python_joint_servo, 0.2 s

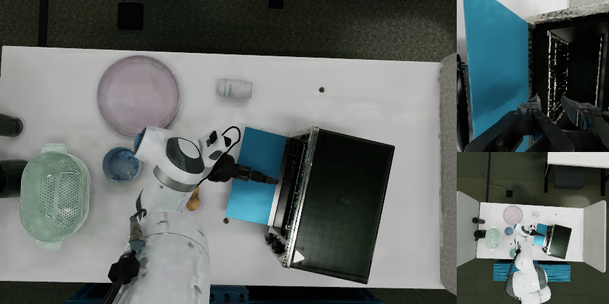R joints 15 36 -2 -117 -50 107 64, 459 -116 113, -21 -84 -50, -10 -49 87, 36. Camera 504 28 935, 4 -2 -100, 2 -100 3
arm.servo_j([0.266, 0.628, -0.032, -2.043, -0.869, 1.861, 1.117])
arm.gripper.move(0.036)

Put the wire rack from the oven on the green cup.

arm.servo_j([0.267, 0.579, -0.036, -2.092, -0.899, 1.879, 1.124])
